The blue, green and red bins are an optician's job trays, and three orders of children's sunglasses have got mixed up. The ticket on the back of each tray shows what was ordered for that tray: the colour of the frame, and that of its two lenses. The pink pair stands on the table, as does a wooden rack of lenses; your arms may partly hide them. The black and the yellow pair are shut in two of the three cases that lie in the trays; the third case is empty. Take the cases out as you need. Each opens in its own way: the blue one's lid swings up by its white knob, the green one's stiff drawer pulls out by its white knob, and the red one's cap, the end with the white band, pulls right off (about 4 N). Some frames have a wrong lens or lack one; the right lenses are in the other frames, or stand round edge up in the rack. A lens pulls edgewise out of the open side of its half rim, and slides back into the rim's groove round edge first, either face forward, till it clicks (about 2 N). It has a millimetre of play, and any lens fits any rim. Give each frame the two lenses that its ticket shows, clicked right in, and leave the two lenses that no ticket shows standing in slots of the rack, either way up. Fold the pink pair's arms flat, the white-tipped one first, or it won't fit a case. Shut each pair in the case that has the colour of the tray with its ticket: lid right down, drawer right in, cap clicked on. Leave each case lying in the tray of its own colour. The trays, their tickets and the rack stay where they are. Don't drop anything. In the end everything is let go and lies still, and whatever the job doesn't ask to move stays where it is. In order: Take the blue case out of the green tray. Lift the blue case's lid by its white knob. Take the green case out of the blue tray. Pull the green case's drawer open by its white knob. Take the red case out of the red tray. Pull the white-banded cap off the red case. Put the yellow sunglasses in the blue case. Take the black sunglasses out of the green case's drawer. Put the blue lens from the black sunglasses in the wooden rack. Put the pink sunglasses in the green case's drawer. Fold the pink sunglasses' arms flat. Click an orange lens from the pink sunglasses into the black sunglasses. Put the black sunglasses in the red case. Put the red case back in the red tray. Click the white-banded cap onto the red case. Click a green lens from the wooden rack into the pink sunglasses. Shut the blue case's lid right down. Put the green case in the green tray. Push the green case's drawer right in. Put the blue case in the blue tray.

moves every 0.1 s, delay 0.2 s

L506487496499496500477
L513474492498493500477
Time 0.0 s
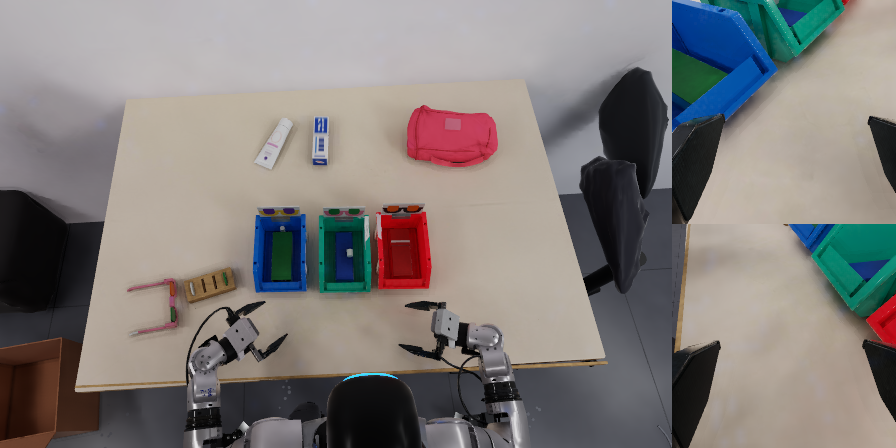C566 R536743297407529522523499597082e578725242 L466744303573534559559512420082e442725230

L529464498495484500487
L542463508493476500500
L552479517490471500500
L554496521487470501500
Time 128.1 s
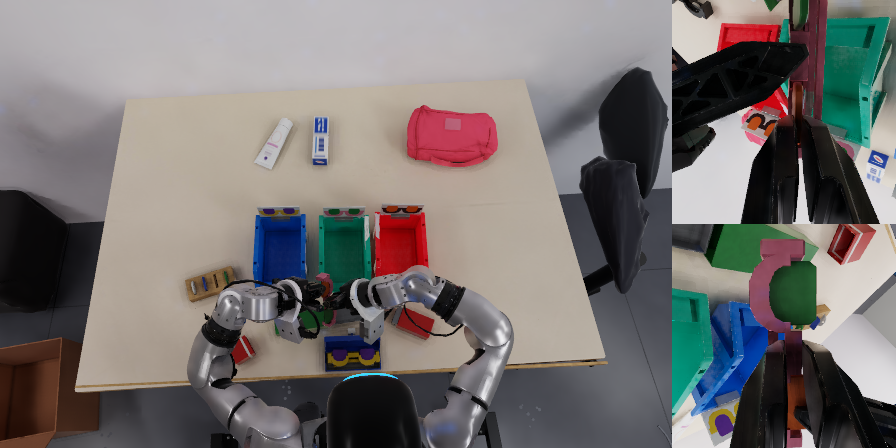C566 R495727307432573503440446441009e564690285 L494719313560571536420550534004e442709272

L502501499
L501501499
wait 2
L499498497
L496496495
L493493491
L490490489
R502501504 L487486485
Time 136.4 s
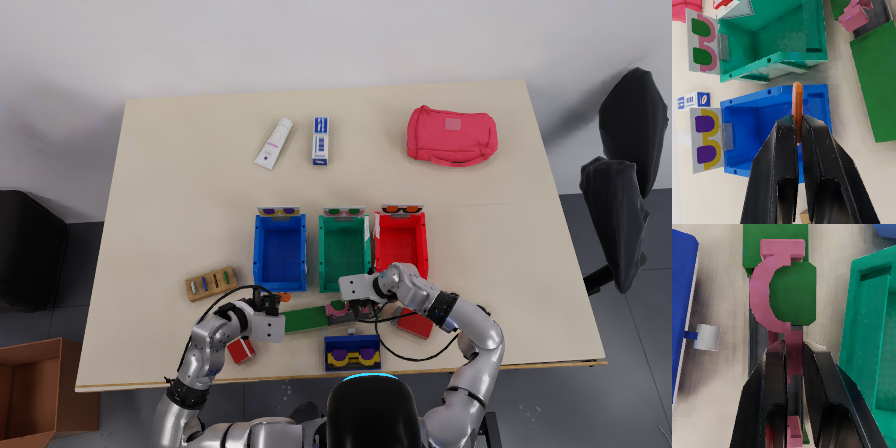C566 R508747310442581489484502599009e564702284 L471719308556564552492566426004e431709245

R504507500500501497492
R505509500500501497492
R503506500
R502504499
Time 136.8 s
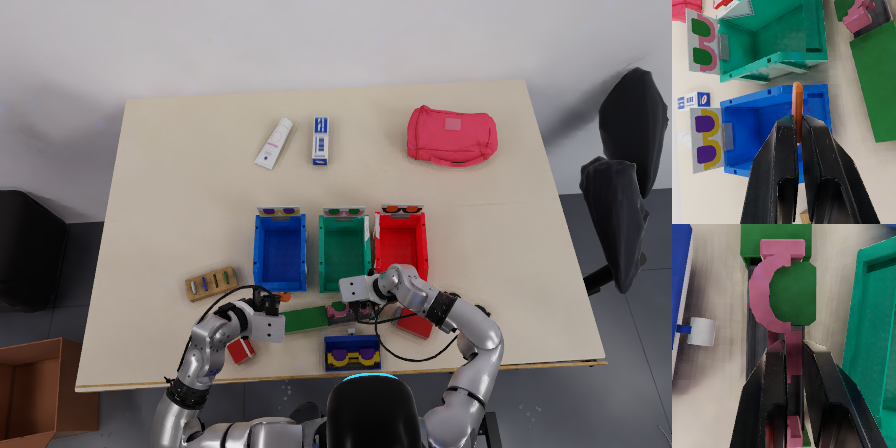C566 R509749310444582489483501599009e564703284 L471719308556564552492566426004e431709245

R501502500
R501502500
R501502499
R501502499
hold
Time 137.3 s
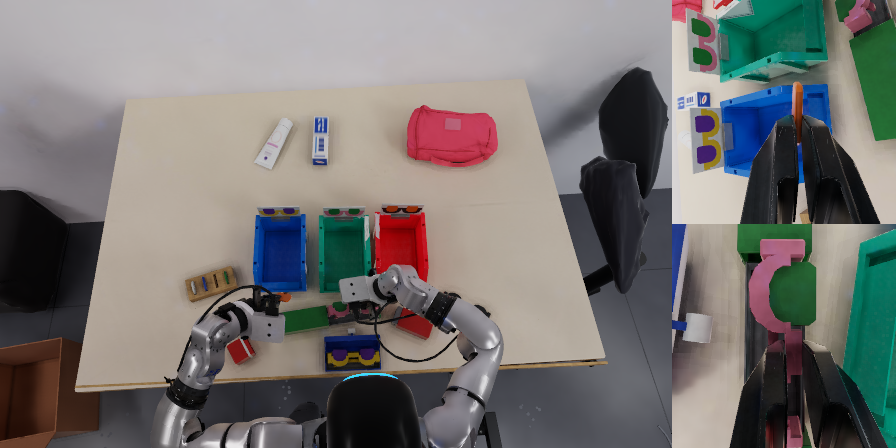C566 R509750310445583490483501599009e564703284 L471719308556564552492566426004e431709245

hold
hold
R502504500501500493492
R503507500502500486492
R502509501503500485492
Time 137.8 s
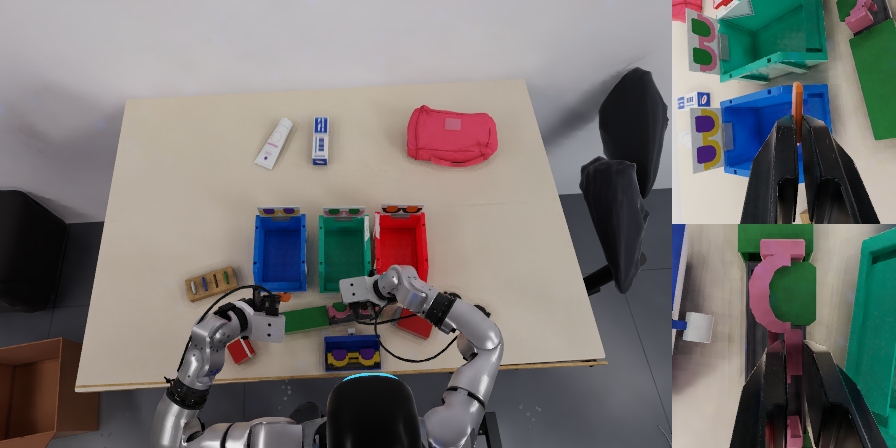C566 R509751309446584489484502599009e563703285 L471719308556564552492566426004e431709245

R501509501503500487492
R500508501502500489492
R500504499502500493492
R501501496501501497492
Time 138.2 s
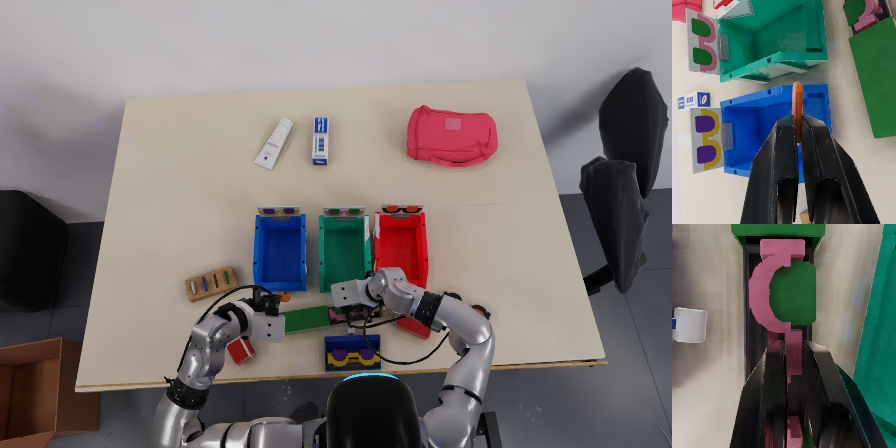C566 R509754309461592491483502598009e559702286 L471719308556564552492566426004e431709245

R501499497
R500498498
hold
hold
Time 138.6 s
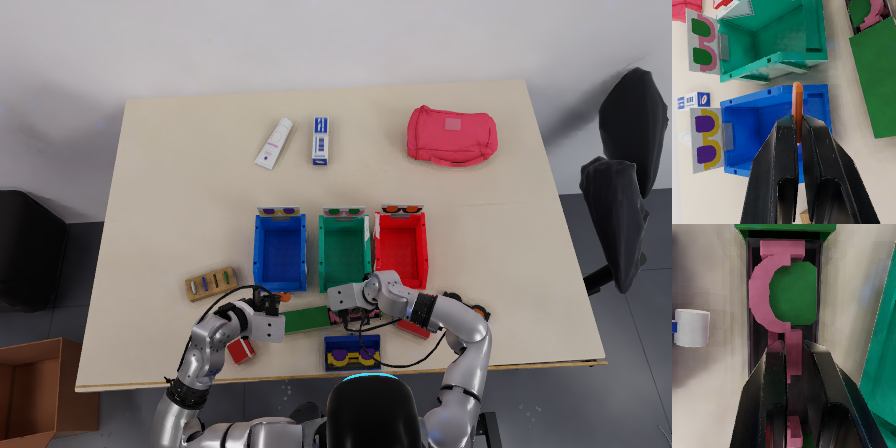C566 R510755308464593493483501599009e558701287 L471719308556564552492566426004e431709245

R499499500500500500514
R499499500500500500508
R499499500500500500505
hold
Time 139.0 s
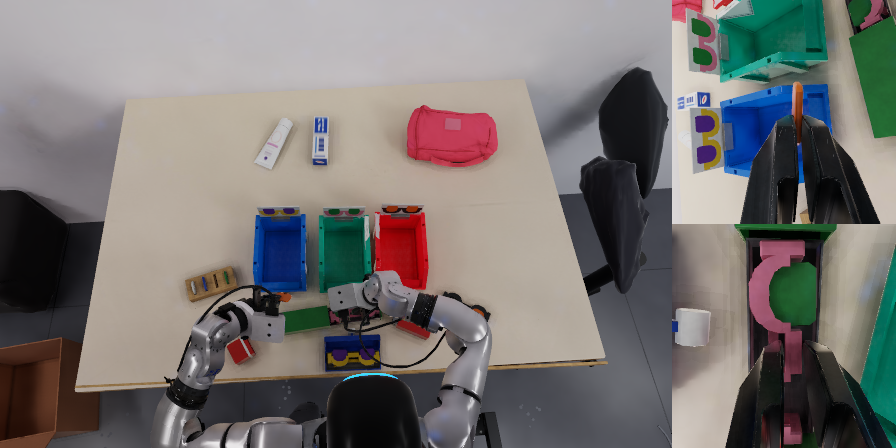C566 R510755308464593493484501599017e558701287 L471719308556564552492566426004e431709245

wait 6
R502491500
R504483501
R516474505499505503500
R527471508497510506500
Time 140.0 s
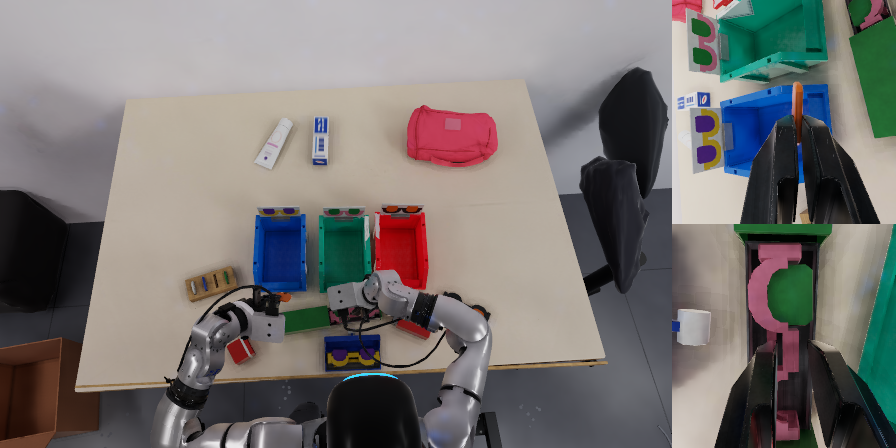C566 R510752309464593494483500599017e560700286 L471719308556564552492566426004e431709245

R542475511496517508519
R549481512496520510519
R556491509497520508510
R558497506498519506500
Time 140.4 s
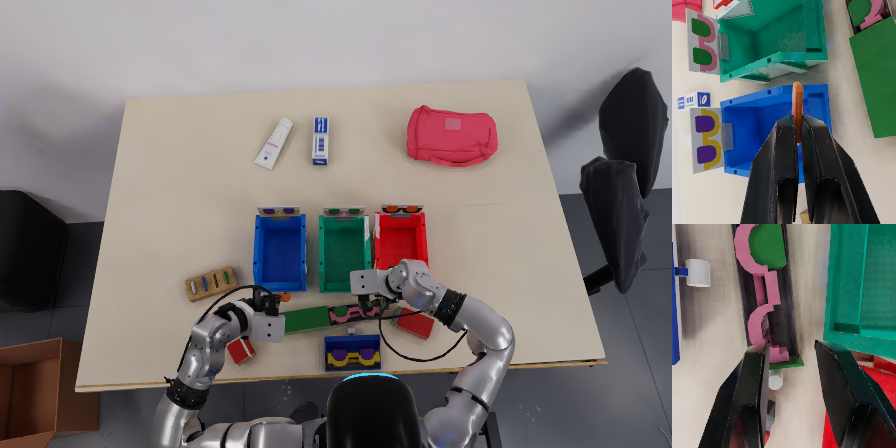C566 R522744313458591497499502600030e568695283 L471719308556564552492566426004e431709245

R560501502499518502500
R561504499500517500500
R561506494500515497500
R562508491500514495500
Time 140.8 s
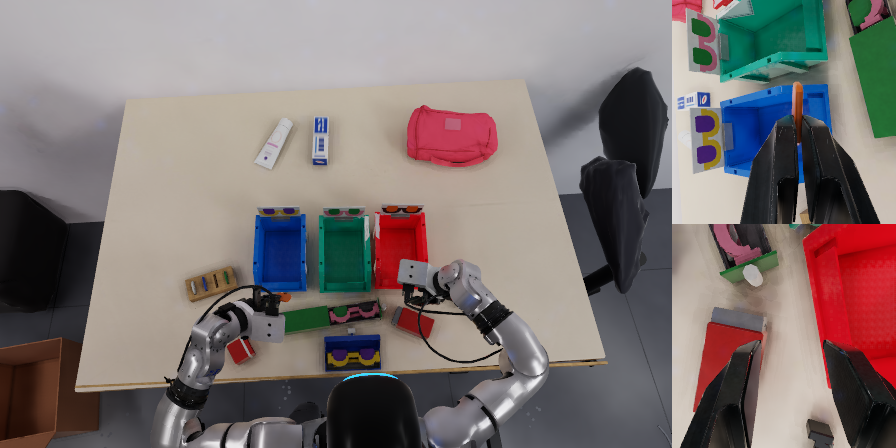C566 R544743314454589506523505597035e579694272 L471719308556564552492566426004e431709245

R561510487499513493500
R562512485499513492500
R550511487499510493500
R539510489499507494500
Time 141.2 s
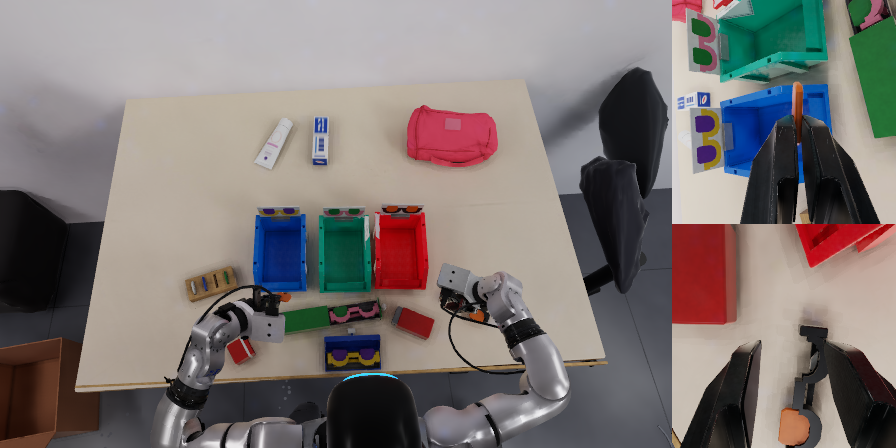C566 R567746311463592514541503591035e585691263 L471719308556564552492566426004e431709245

R522506493499504496500
R514504495499503497500
R509504496
R508504496
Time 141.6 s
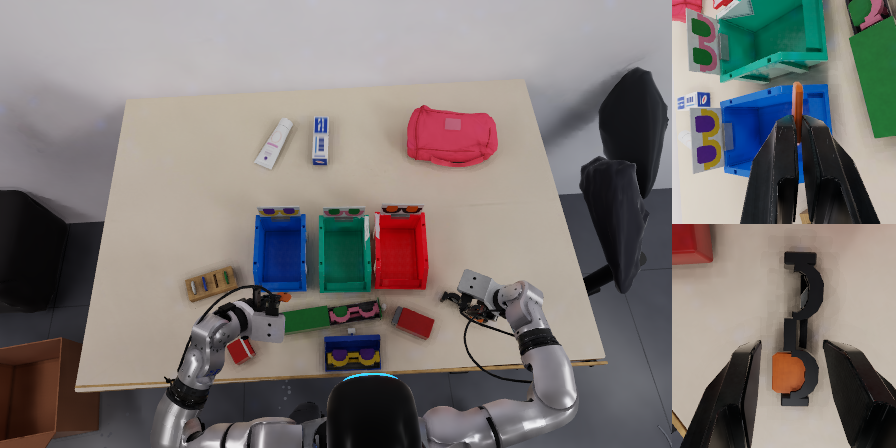C566 R575747309466593516546501589035e586690260 L471719308556564552492566426004e431709245

R508503495
R508503495
R506503497
R504502498
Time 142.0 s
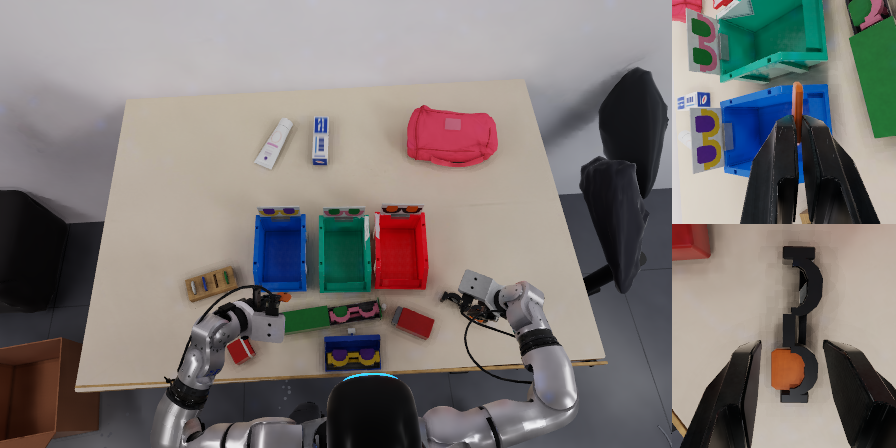C566 R575747309467593516546501589035e586690260 L471719308556564552492566426004e431709245

R503501499
hold
hold
hold
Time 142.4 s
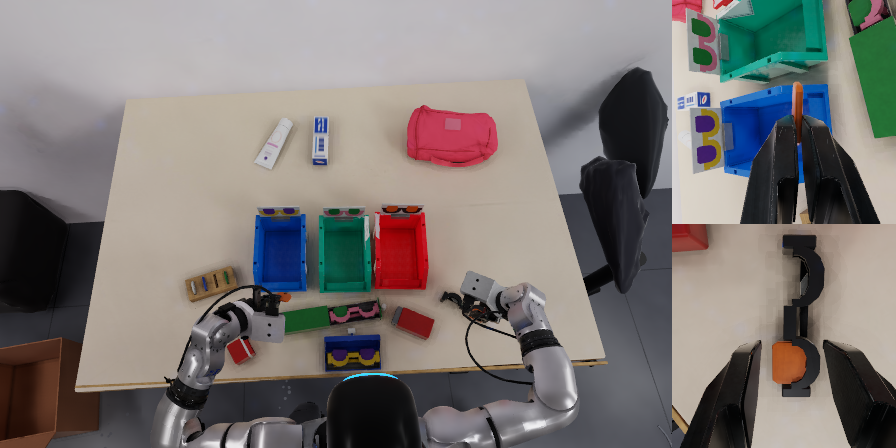C566 R577748308468593516547501588035e586690260 L471719308556564552492566426004e431709245

hold
R498507501501500501482
R497512502501500501482
R496511502501500501490
R495509503
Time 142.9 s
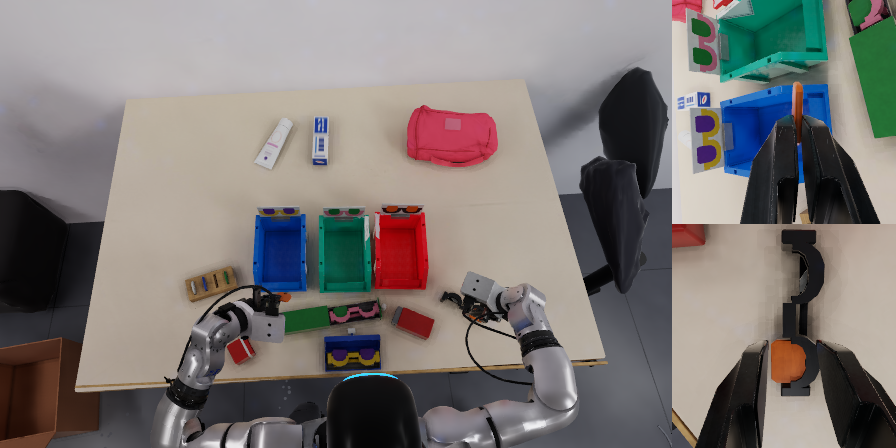C566 R577749308469594516547501588023e586691260 L471719308556564552492566426004e431709245

R495509502
R494509502
R496506502
R496506502
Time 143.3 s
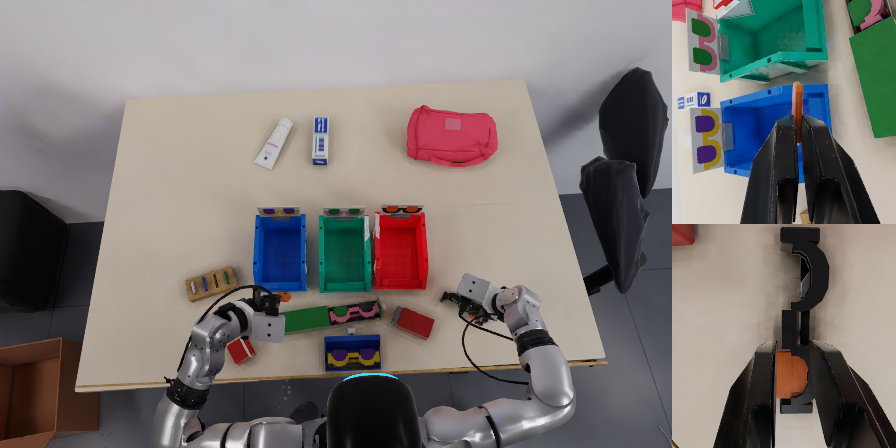C566 R576753309469593517547500588017e586693261 L471719308556564552492566426004e431709245

R496507502
R495508502
R496506501
R497503501500500501483
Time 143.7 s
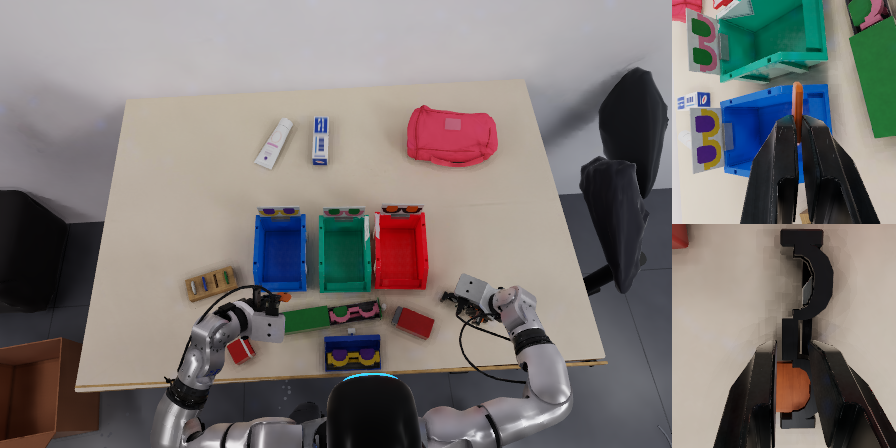C566 R575755309468593517547500588017e586694261 L471719308556564552492566426004e431709245

R498501501500500501483
R498501500500500501492
R497501500500500501492
R497501500500500501492
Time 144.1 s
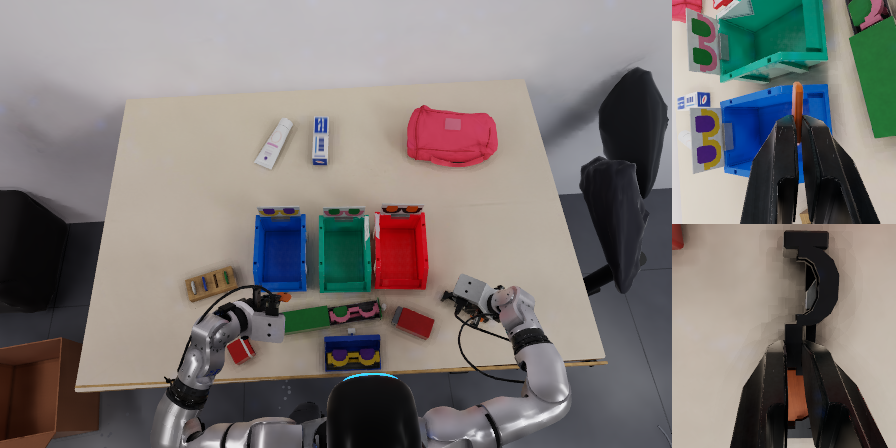C566 R575756309468593517548500588008e585694262 L471719308556564552492566426004e431709245

R497501500
R498501500
R498501500
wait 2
R499494500 L510503503505503501497
R499488500 L521506505511506502497
R497475500500499501493 L535511508518511504497
R497463502501500502493 L544514510523513505497
R472462506502501514493 L549516510525515506497
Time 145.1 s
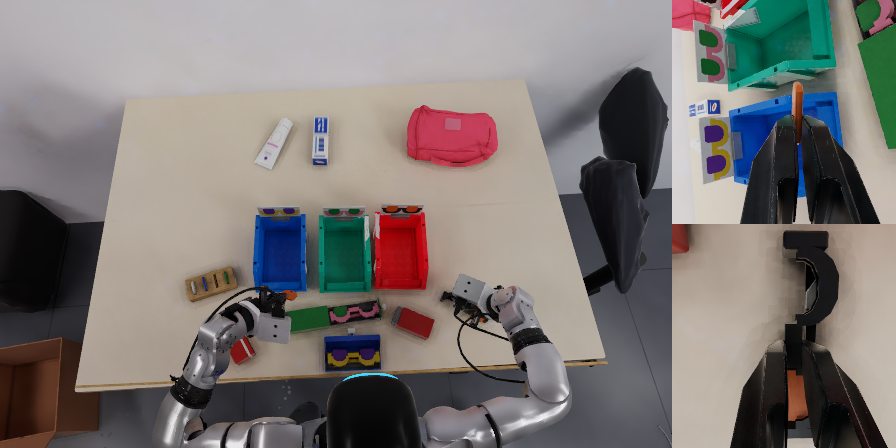C566 R574755309468593516548501588008e585694262 L476720310558560555489573432003e432711246

R448467509502502526493 L550518509526515506497
R432470512501502532493 L550518509526516506497
R428470514502502533493 L550519509525515507497
R428474514499503522493 L539517506520512506497
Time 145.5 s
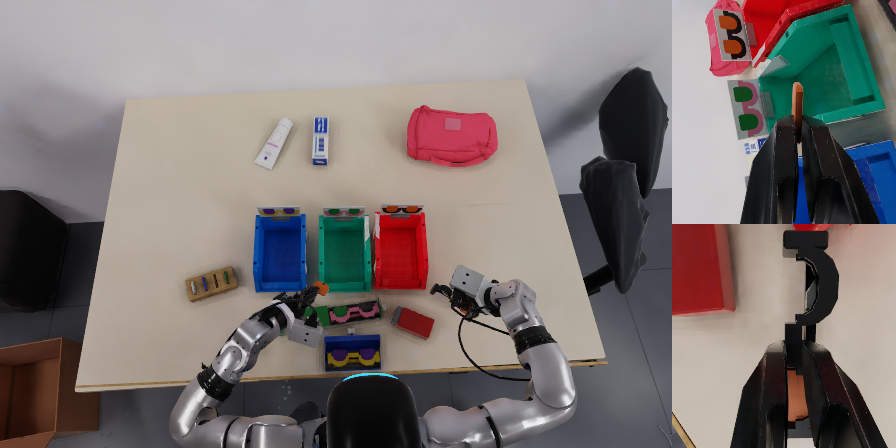C566 R563744310452586517548510587008e585691262 L492724314565545562476589461004e436717252

R428478513496503512493 L529514503515509505497e510506513
R429485511491502500493 L515508500508506503497e503500507
R432491510489503492493 L508503499503503502497
R451494507490503490493e460504540 L502501499
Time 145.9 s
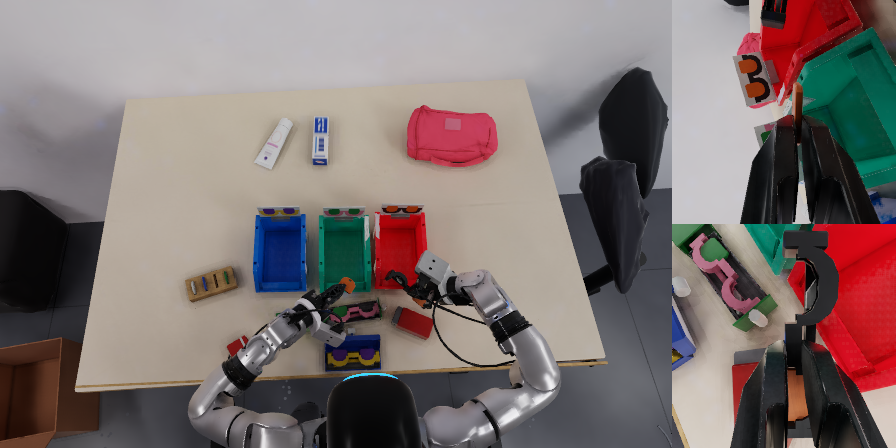C566 R533737316433573515546525585008e579695272 L506729317571534561466593487004e441722257

R471496506492505492493e468502526 L502499499
R490495507497504496493 L502498499
R497493506 L503498499
R500493504 L502498499
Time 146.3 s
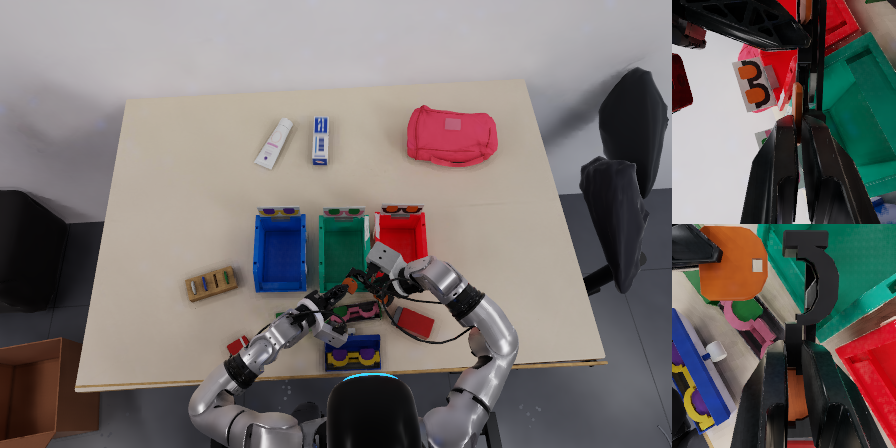C566 R518737316441580507550530581008e568697283 L506730317571535561466593487004e442722258

R499492503 L502499499
R499492503
R498492503
R499494503
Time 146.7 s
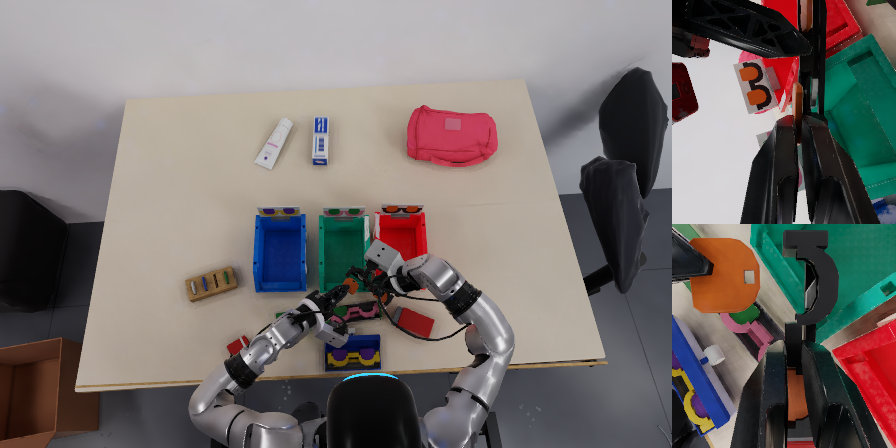C566 R518737317442581508552530580008e567696284 L506730317571535561465593488004e442722258

R499496502
R499498501
hold
hold
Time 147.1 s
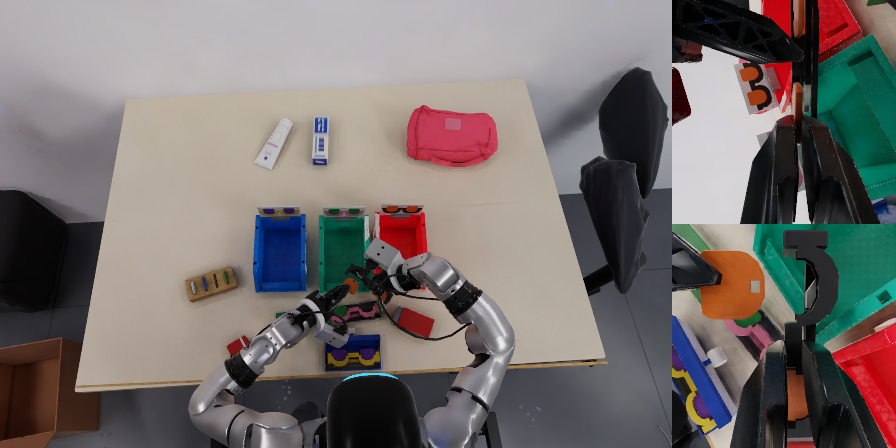C566 R518736317441581508551529581009e567696284 L506729317571535561465593488004e442722258

hold
hold
L501501503
L503502506500500499497
L503504507
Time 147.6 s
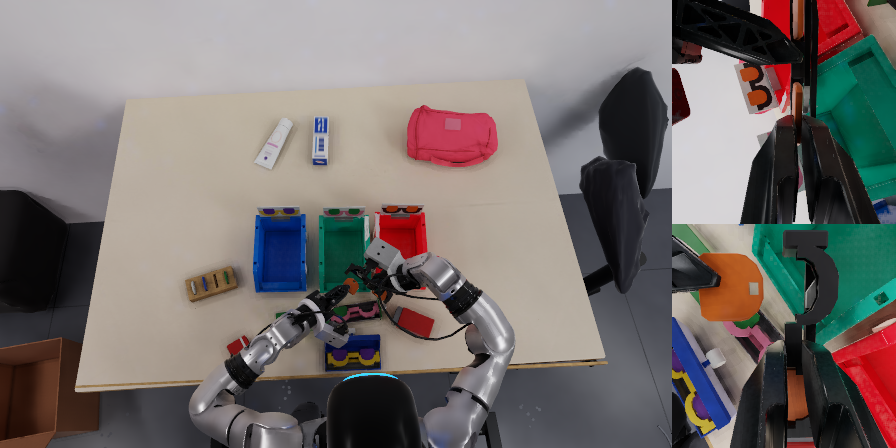C566 R518736318441581509551529581009e567696284 L507729317572534561465593488004e442722259

L502505507499499499497
L502505507
L503505507498499499497
L502504505
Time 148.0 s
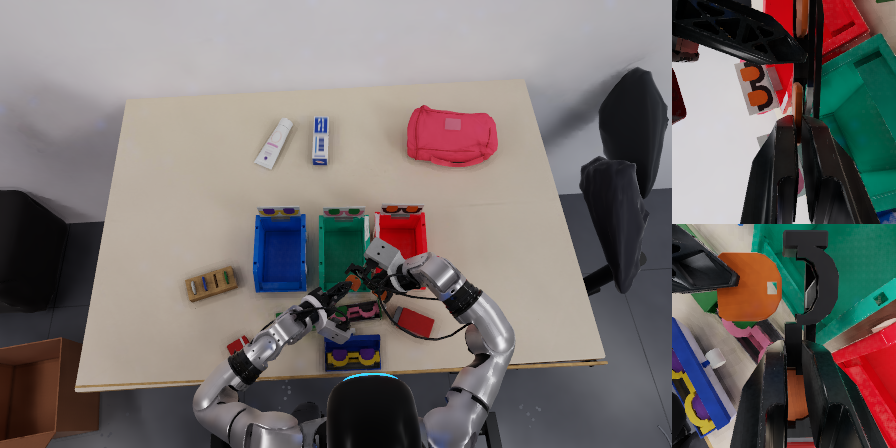C566 R518736318441581509551529581009e567696284 L508730319572534561467593488004e443723260

L500503502
hold
hold
hold
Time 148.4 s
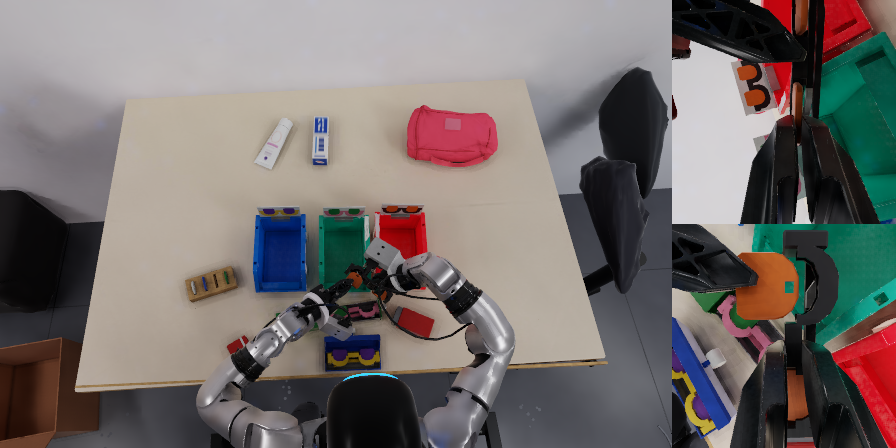C566 R518736318441580509551529581009e567696284 L508731320571534561467594486004e444723261

L501502503
L502504505
L504504507
L504504507
L504503507
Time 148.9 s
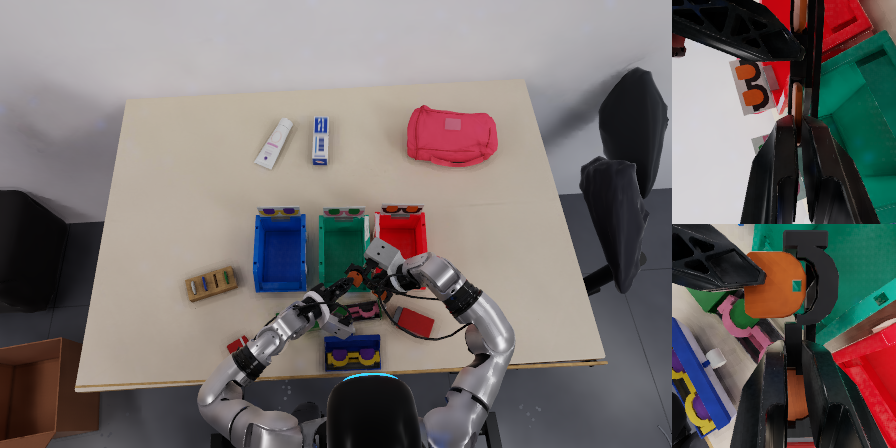C566 R518736318441580509551529581009e567696284 L509732321571534561467594486004e445723262

L503503507
L503504507
L503504507
L502503504
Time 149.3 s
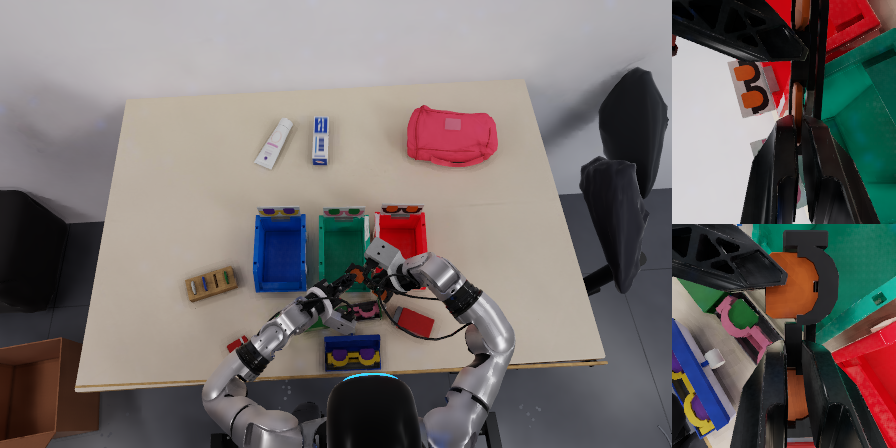C566 R518736318441581509552528581009e567696284 L510732324572534561468594486004e447724264

R499499498 L500502502
R498499498 L499502502
R498499498 L499502502
R497499498 L499502502
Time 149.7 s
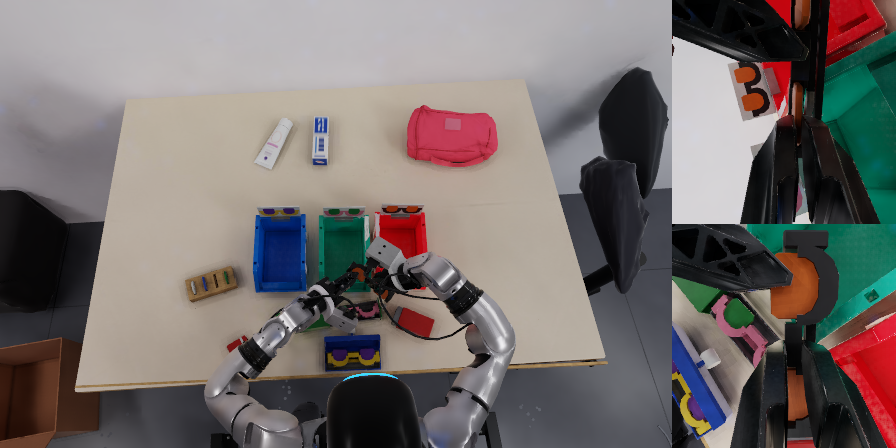C566 R518736318442581510553528580008e567696284 L511733325572533561468594487004e447724265

R497499498 L499501502
R497499498 L498501502
R497499498 L498501502
R497499498 L498501502
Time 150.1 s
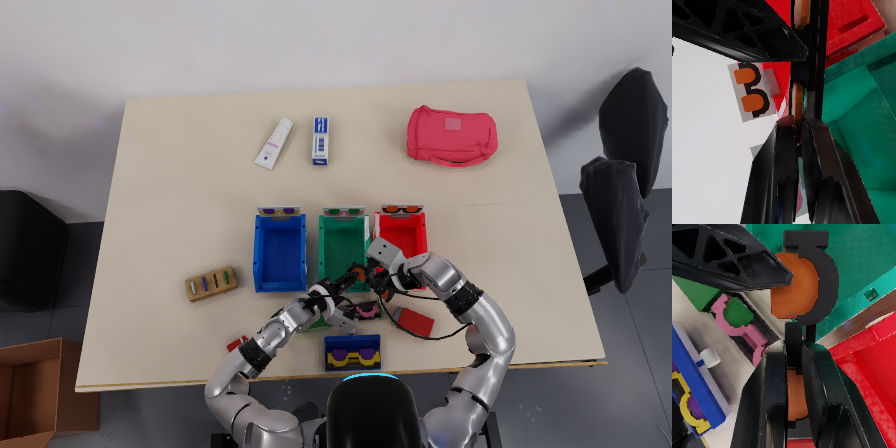C566 R519736318442581510553528580008e567696284 L512733325572533561468594487004e447724265

R498499498 L499501501
R498499499 L499501501
R498499498 L498501501
R498499499 L498501501
R498499499 L497500500
R498499499 L496500498
L497500498
L497500499
L498500500500499500514
L498501500500499500508
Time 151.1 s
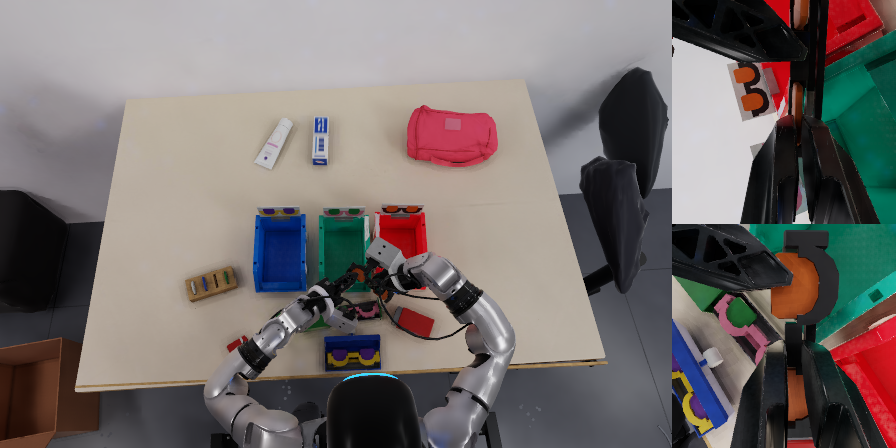C566 R518736318442581509552528580008e567696284 L511733324572534561467594487003e447724265

R503502504502502498493
R507502505502503498493
R506502505502503498493
R506502504501503498493
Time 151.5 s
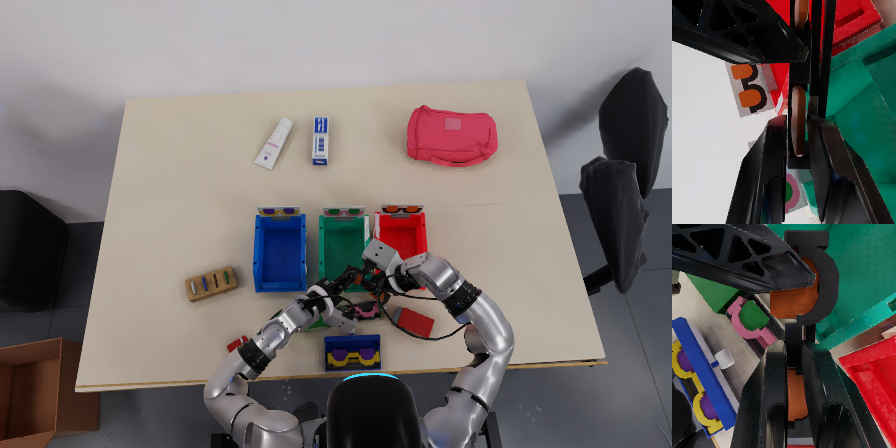C566 R516735317440580507550530581008e566696284 L510733325571534562467593486011e447724264

R505503503
R504503501
R503502500
R502501500
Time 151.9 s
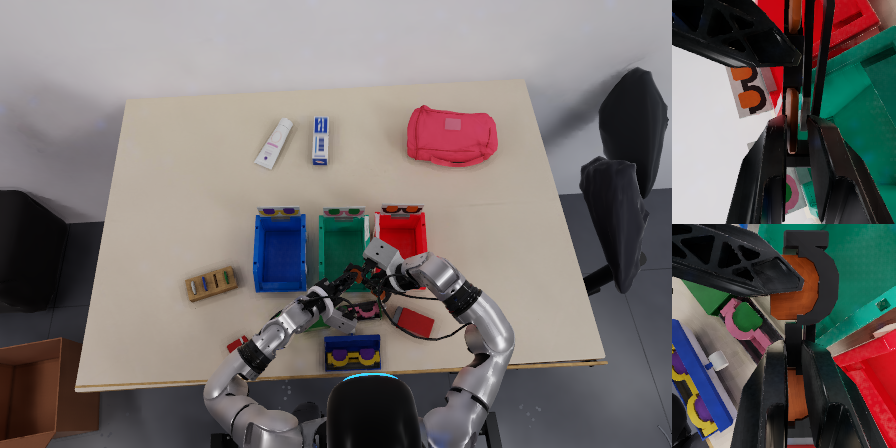C566 R517735318441580509551528581008e567696284 L511733324571534562467593486011e447724264

hold
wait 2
L493496494
L486493489
L486490485506505504500
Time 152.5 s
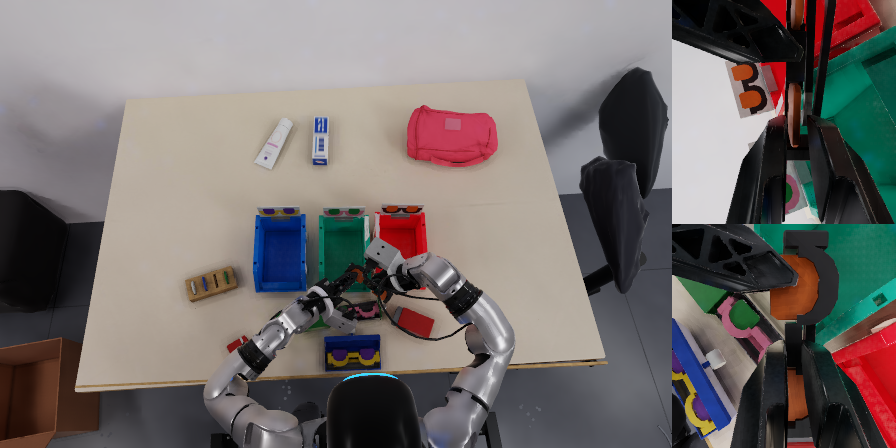C566 R518735318441581509552528581008e567696284 L510733324571534562467593486011e446723263

L489489485513510507500
R500497503500504505493 L495490488520515510528
R501495505501509510493 L500493492524517512528
R501489510502516517493 L503495495525519514517
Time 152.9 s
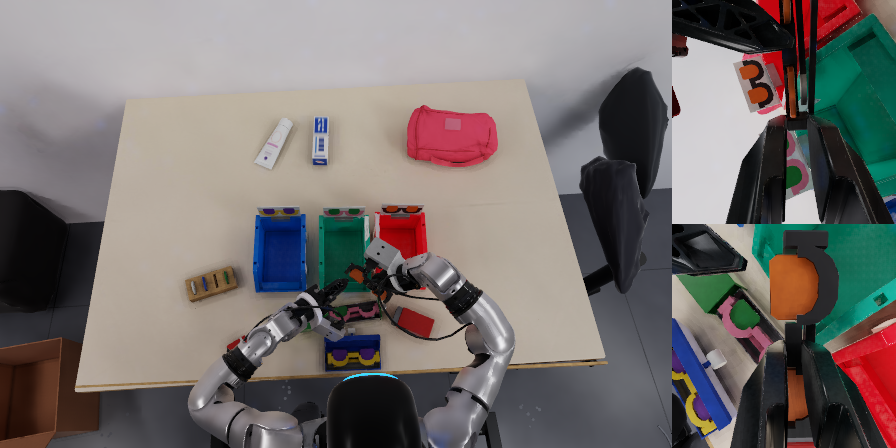C566 R518735318441580509552529580008e567696283 L505730319573533560461592498017e441720260

R499483512503520521493 L501498496525519515500
R496479513504521524493 L500500495524518516500
R496477514505521525493 L500501495524518516500
R497475515505521525493 L500500496525518516500
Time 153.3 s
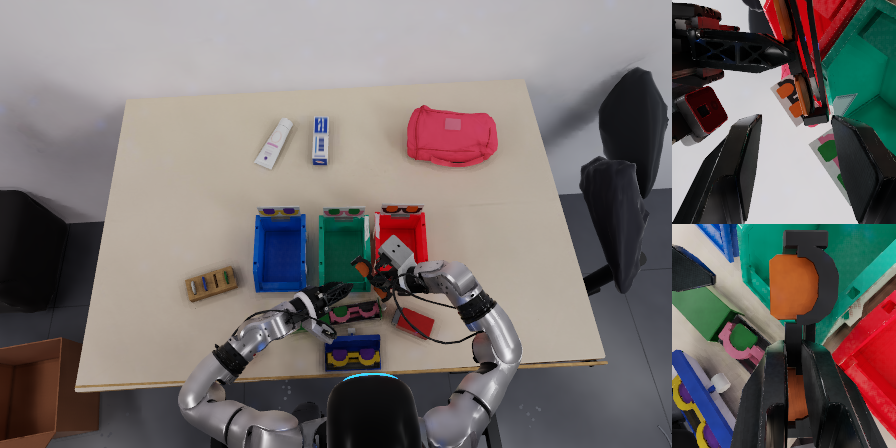C566 R519735320431569523562540568008e572702279 L506727317581528551451580535039e438715261

R498475515505522525493 L499500497525517516500
R499475515505522525493 L499501498520513512500
R500475515505523525493 L499501499514510509500
R500476512504523524492 L498501501507505505500
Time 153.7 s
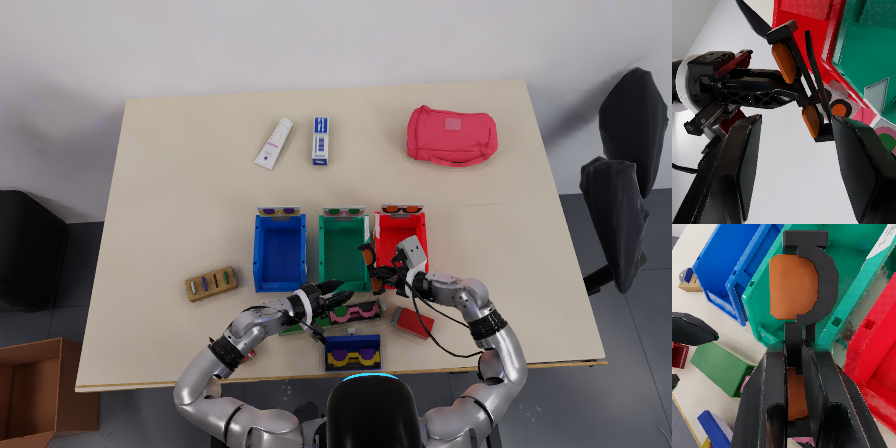C566 R519730325424547545565557551008e575710272 L507726315586529541450555567039e437712263

R501479510502524522492e486537482 L497501502503501503500
R502485505498526519492e480539481 L498501502
R506490501495527516492 L498500503
R510495497492528512492 L498500503
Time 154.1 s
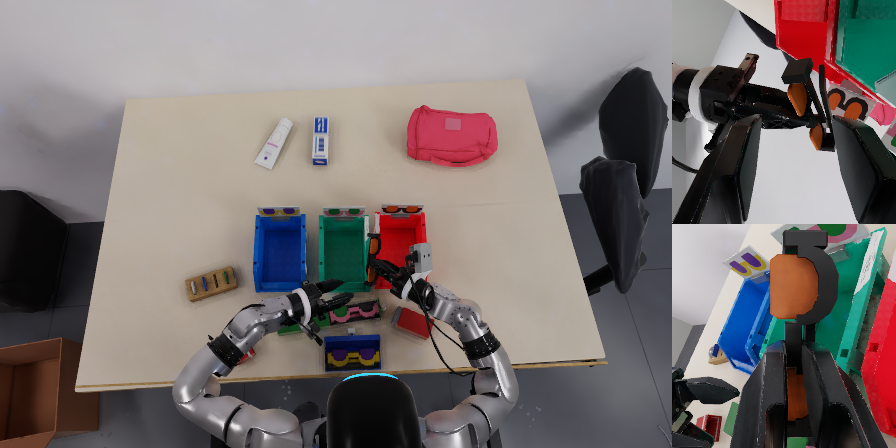C566 R518725329432526569558576529009e573722264 L507727314587531538452546575039e437710264

R505498493489526512492 L498501502
R504501491488526511492e465526486 L499500502
R504503490488526511492e460524487 L499500502
R506504490488527509492
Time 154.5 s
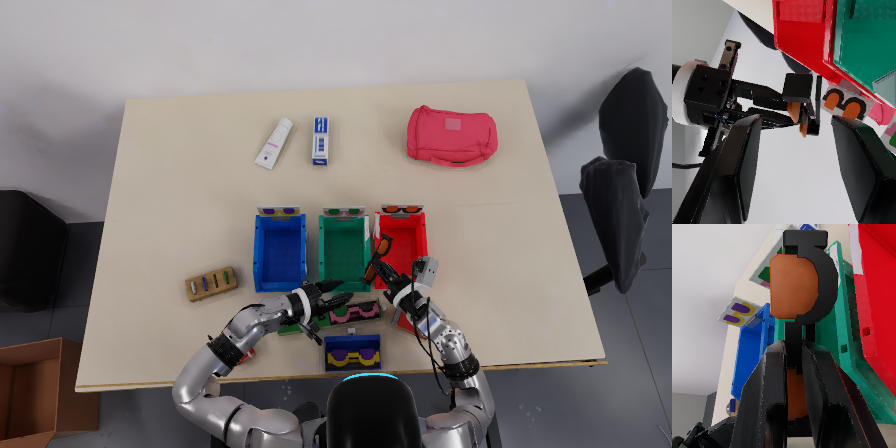C566 R520725328455528584550587497009e563732258 L506727314587531538451545575039e437710264

R508504490488527508492
R503504490491520507492
R501503492494515505492
R498501494497507501493
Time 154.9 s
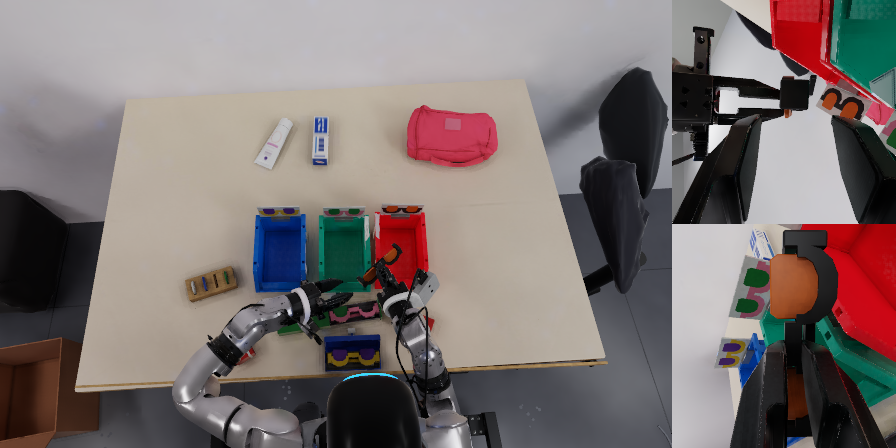C566 R523727326479538590533589470008e551738255 L506727314587531538451545574039e437710264

R496499495
R494498496
R494497497
R494497497
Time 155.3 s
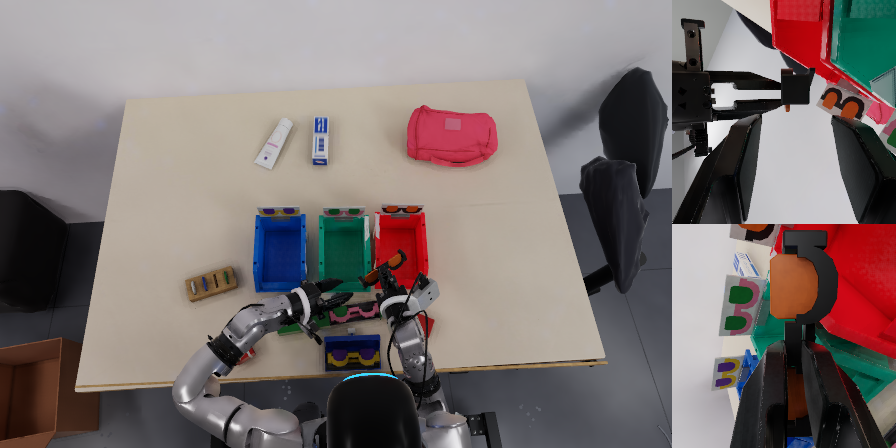C566 R524728325485542590529588464009e547739254 L506727314587531538451545574039e437710264

R493497496
R495497497
R497499498
hold
